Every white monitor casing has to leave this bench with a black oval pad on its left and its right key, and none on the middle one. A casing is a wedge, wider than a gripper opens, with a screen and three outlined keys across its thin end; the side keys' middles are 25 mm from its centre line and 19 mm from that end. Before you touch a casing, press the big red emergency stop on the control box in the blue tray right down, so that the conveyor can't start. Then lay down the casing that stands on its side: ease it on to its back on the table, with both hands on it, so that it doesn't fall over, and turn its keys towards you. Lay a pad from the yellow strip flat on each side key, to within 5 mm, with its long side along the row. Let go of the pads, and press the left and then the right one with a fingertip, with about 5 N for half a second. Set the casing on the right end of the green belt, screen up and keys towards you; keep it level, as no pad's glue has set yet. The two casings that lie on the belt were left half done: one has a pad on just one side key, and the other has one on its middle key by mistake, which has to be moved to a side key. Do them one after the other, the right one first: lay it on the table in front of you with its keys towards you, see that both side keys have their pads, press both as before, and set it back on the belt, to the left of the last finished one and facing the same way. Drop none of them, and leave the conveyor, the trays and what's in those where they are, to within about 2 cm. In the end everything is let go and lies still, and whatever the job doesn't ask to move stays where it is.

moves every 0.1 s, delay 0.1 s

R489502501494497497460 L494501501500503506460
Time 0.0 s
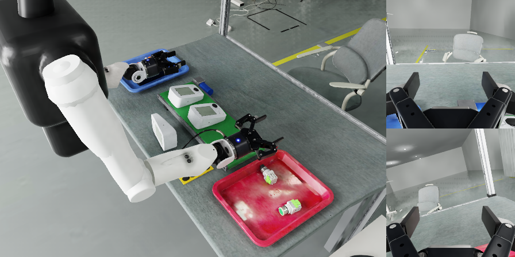C544 R572678433587491548549530418088e466665375 L491678545588495548453504588088e390667486

R478504503488495494460 L488502503501507512460
R472508501485494493460 L483502505502508515460
R471509501485493492460 L482502505502508516460
R471509500484494492460 L482501505502508516460
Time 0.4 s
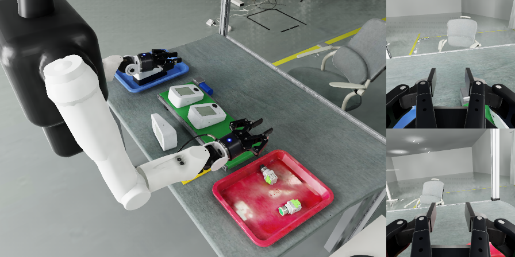C544 R563679435582491557557511419037e463666370 L487679545592511539461496592037e383665491

R471508500484494493471e492499472 L481501506502509517471
R470508501485493493489e493497472 L481501506503509516489
R471508500484493492500 L481500508503508516500
R471508501484493492500 L482501506502508516500
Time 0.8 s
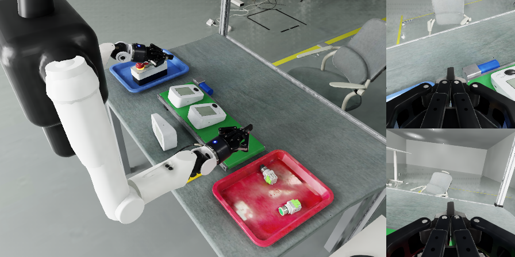C544 R551681436575496566565486425000e459665360 L480680546591533527476487596000e376661499

R471507501485493492500 L483499507503508516500
R471508500485494493500 L483499507502508516500
R471508501485494493500 L484499507502509515500
R471507501485493492500 L484499507503509516500
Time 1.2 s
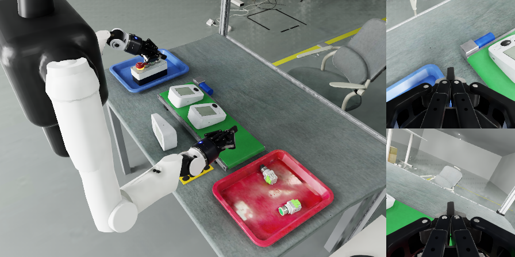C544 R539684437569503573568462437000e456664352 L473681547583554516493482598000e372655508

R471507501484493492500 L483499507503508516500
R471507501484493493500 L484498506502509515500
R470507501485493493500 L483499506502509516500e497471529
R470507501485493492500 L483499508502508516500e498468530
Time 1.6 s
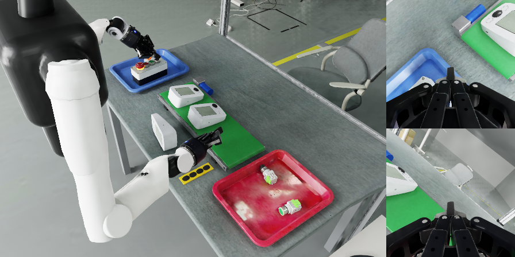C544 R527686437562513578568441456000e454662345 L466683548569572507511481597000e371647517

R470507502485493492500 L481499511503508517500
R471507502485493493500 L483498509503508516500
R471507502485493493500 L485498508503508515500
R471507501485493492500 L485499507502509515500e507471521
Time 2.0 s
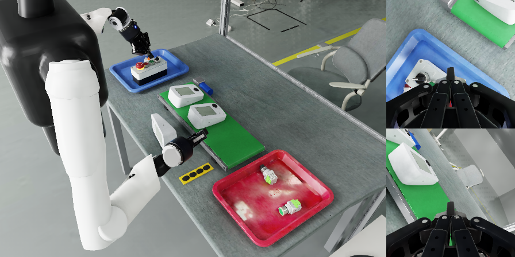C544 R516688439556524579563426477000e452659339 L458684550550587501528483595000e372637527

R470507502485493492500 L484498507502509515500e508469522
R470506502485493493500 L482495512504508516500
R471505502485493493500 L485497508502508516500
R483503501492496496500 L493497505501505508500
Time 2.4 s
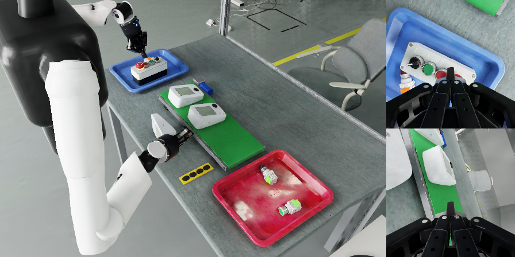C544 R504691440552535578554416502000e452658336 L450685552527596497543490590000e375628533

R485503501494496497500 L495497506502504506500e506481510
R483504501491496495500 L490500504501505510500e508473513
R483503501491496496500 L491495508502504509500
R489501501495497498500 L497494507502502504500
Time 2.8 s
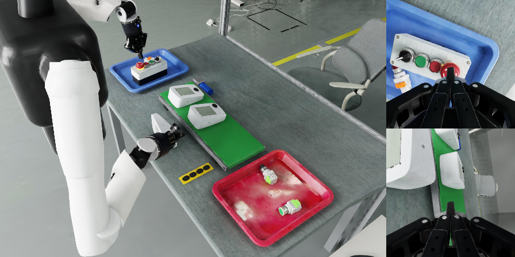C544 R497692440550542576548414516000e451657336 L446686552513599496551497586000e378621537

R491501501496498498500 L497496505501502504500
R491502500495498497500 L495499502501503505500
R491501501496498498500 L497496505502502503500
R493501501497498498500 L498497503501502503500
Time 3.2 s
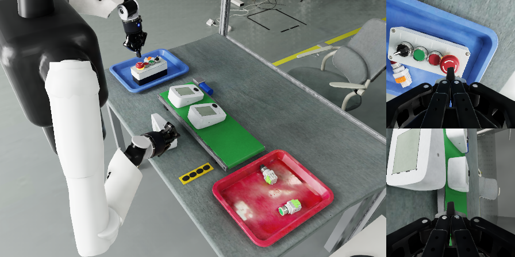C544 R493693440549546574545414523000e451657336 L444685553506600497554499584000e381615539

R493500502497498498500 L497498503500502503500e507485505
R493500501497498498500 L498497503501502503500
R493500502497498498500 L498497504501501503500
R496500501 L499499502
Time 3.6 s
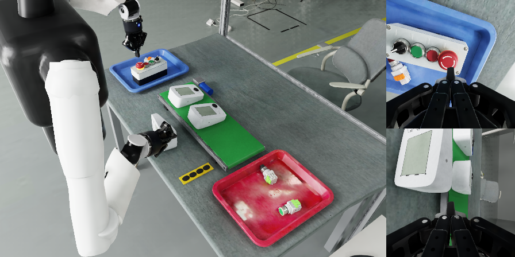C544 R490693440548548573541414529000e451658336 L442685554501600497557502582000e383611541

R498498502 L501498502
L501498501
Re505500500
Re505499500
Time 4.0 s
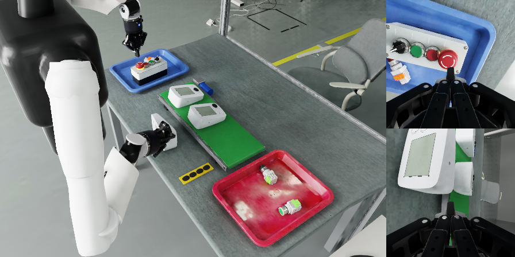C544 R489693441548549573541414530000e451658336 L442685554500600497557502582000e384610541

hold
hold
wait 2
L502509500
L504516500
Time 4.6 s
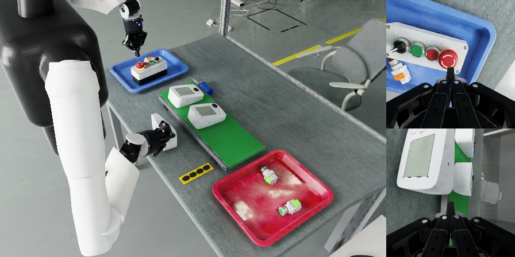C544 R489693441548548573541414530000e452658336 L442685555500600498557502582000e384610541

L504517497
L503511498
L501510498e508496501
L501510498e508494502
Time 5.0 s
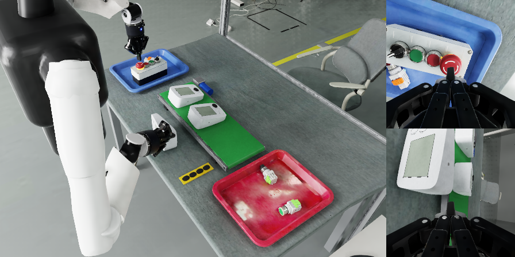C544 R489693441548548573541414530000e452658336 L443691554500600497557502582000e386612541

L503505502
L503503501
L501503499
L500504499
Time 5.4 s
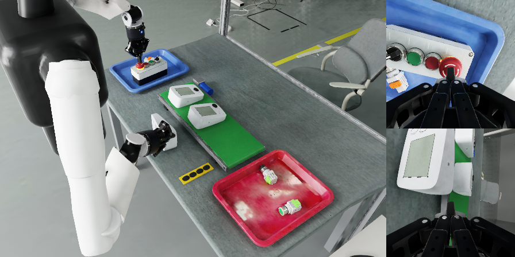C544 R489693441548548573541414530000e452658336 L444693555500600498557502582000e388611541

L500506499e506495501
L500506499e507493501
L503502501
L503503500
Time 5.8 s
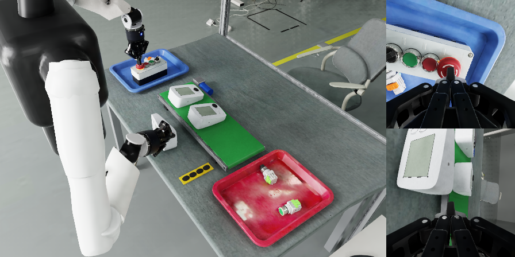C544 R489693441548548573541414530000e452658336 L443695554500600497557502582000e390610541

L502502499
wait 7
L500502499
L500503499
L500504499
L500505499
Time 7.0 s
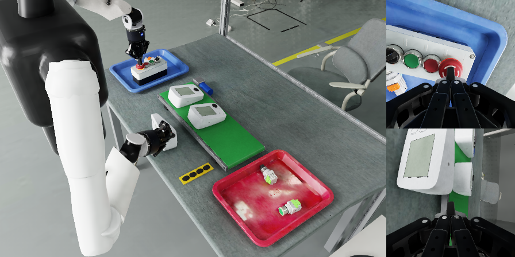C544 R489693441548548573541414530000e452658336 L444696555500600498557502582000e390610541

L500504498e505496501
L500500500
L500500500
L500496500
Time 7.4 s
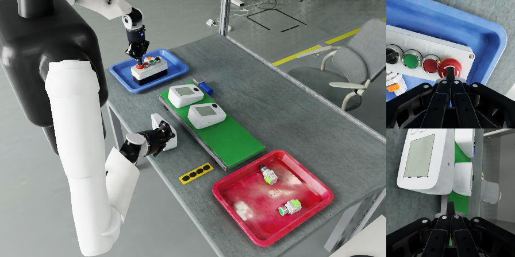C544 R489693441548548573541414530000e452658336 L444696554500600498557502582000e391609541

L500496500
L500497500
L498498501
L499498502
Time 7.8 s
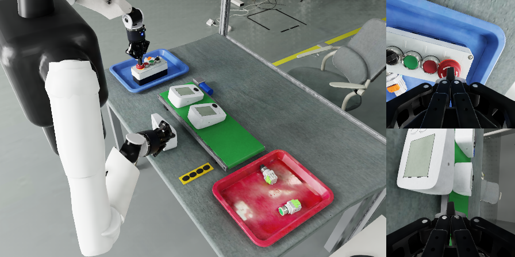C544 R489693441548548573541414530000e452658336 L444695554500600497557502582000e391608542

L499498502
L499499502
L499499501
hold
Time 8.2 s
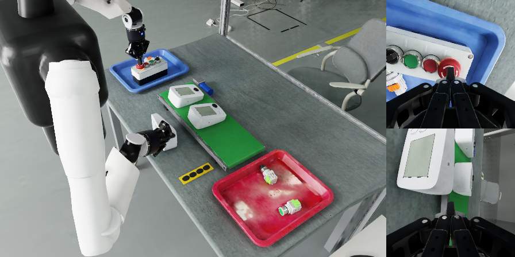C544 R489693441548548573541414530000e452658336 L444695554500600497557502582000e390608542

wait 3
L501488498503501495500
L502476495507503491500
L503481484509503490500
L506491472509503489500
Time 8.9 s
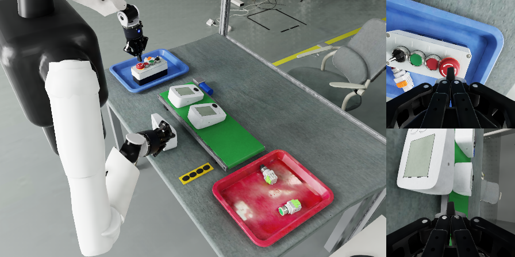C544 R489693441548548573541414530000e452658336 L445689552509600504559491581000e385605542

L504498474505503492500
L503501475505503494500
L506502470507503492500
Re507499499 L505503467506504492500
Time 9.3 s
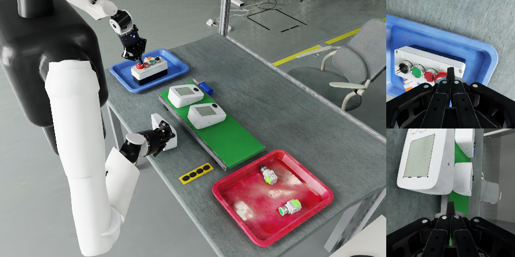C544 R489693441548548573541414530000e452658336 L448687541522596515560474576000e380605542

R500501500e508499499 L504504466506504493500
L506504464506504492500
L506505465505504492500
L506505465505504492500
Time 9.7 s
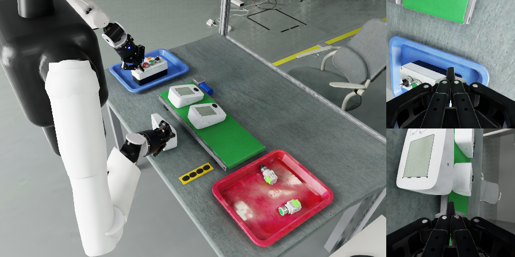C544 R489693441548548573540414530000e454657336 L451688528535591524559459570000e381610541

L507504463506504492500
L506505464505504493500
L506505463505504492500
L507504462506504492500
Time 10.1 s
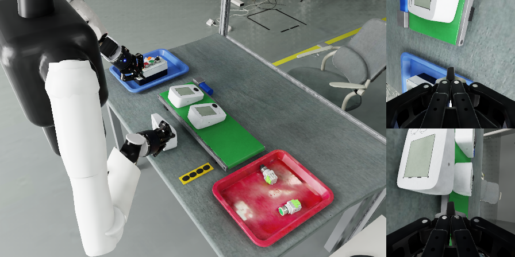C544 R489693441548548573541414530000e454657336 L454688515547582532556444562000e386618539

L506505462505504493500
L507504463505504492500
L507505461506504492500
L506505463505504492500e509536477
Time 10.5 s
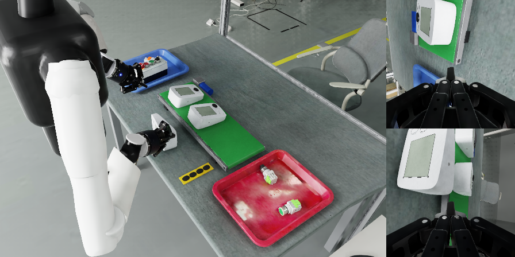C544 R489693441548548573541414530000e454657336 L457689502559572538550431552000e393630533

L506505464504504492500e503535475
Re506499500 L504505468504503494500
Re506499500 L504504470504503495500
L504503476504502495500e495525478
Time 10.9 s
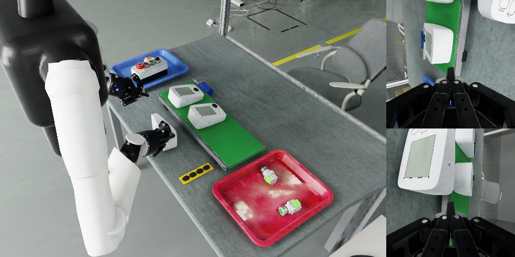C544 R489693441548548573541414530000e455657336 L460689489568561541544421543000e396642525

L502503485e486519484
L498505488500500499500
L501502489501501498500
L502501488501502498500e489514486
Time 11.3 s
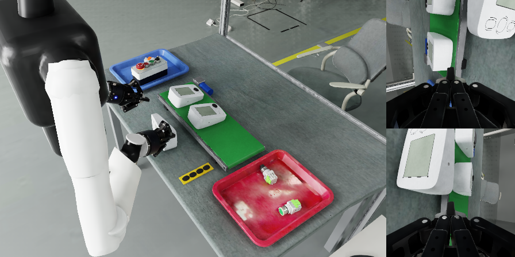C544 R489693441548548573540414530000e455657336 L461690484572556542541418539000e394649518

L502501490502501498500e484514484
L498504491500500499500
L500502491500500498500
L501501493501500498500e487510486
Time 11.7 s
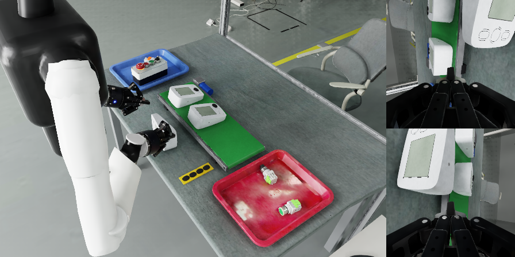C544 R489693441548548573541414530000e456657336 L462690480574553542539416537000e390653513

L501502492501501499500e483512484
L498504494
L499502497
Le496502496
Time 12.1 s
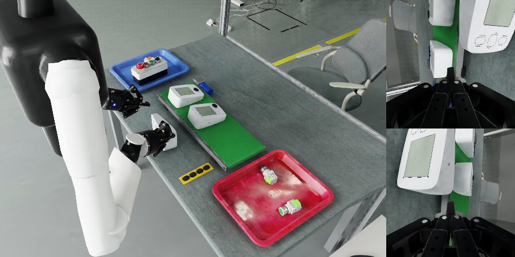C544 R489693441548548573541414530000e456657336 L462690478575551542539415535000e386656509

Le496502497
hold
hold
hold
